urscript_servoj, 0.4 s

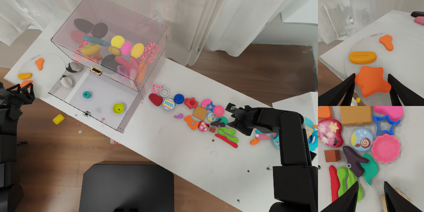R joints -55 58 61 -45 -31 72 26, 440 -510 45, 13 23 -97, 87 -49 0, 41. L joints 22 -22 8 60 17 -11 -20, 588 441 26, 91 10 -40, 12 -99 1, 52. Camera 339 -188 686, 24 0 -97, 2 -100 1
servoj([-0.9576, 1.0208, 1.0655, -0.7783, -0.5496, 1.2491, 0.4567]) # right
rq_move(151) # right
servoj([0.3922, -0.3891, 0.1342, 1.0426, 0.3022, -0.1889, -0.3485]) # left
rq_move(121) # left

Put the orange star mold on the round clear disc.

servoj([-0.9569, 1.0281, 1.0771, -0.7856, -0.5678, 1.2405, 0.4645]) # right
rq_move(152) # right
servoj([0.3929, -0.3891, 0.1333, 1.0402, 0.3004, -0.1902, -0.3479]) # left
rq_move(135) # left
